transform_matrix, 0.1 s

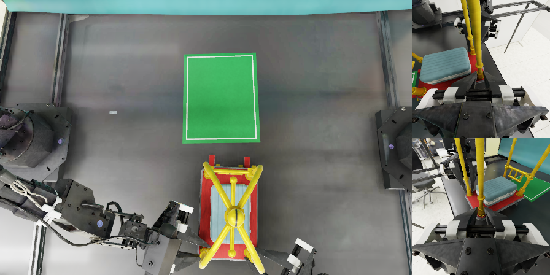R -234 -67 80, 48 81 -34, 86 -51 0, 15. L -229 31 82, -25 -83 -50, -96 28 1, 15. Camera -134 3 680, 23 5 -97, 2 -100 -4
right matrix: 0.173 0.862 0.476 -0.234 0.289 -0.507 0.812 -0.067 0.942 -0.003 -0.337 0.080; gripper: 0.015
left matrix: -0.132 -0.960 -0.247 -0.229 -0.480 0.279 -0.832 0.031 0.867 0.009 -0.498 0.082; gripper: 0.015

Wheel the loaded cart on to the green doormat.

right matrix: 0.171 0.870 0.462 -0.203 0.302 -0.492 0.816 -0.072 0.938 0.000 -0.347 0.080; gripper: 0.000
left matrix: -0.115 -0.969 -0.218 -0.202 -0.484 0.246 -0.839 0.027 0.867 0.009 -0.498 0.082; gripper: 0.000
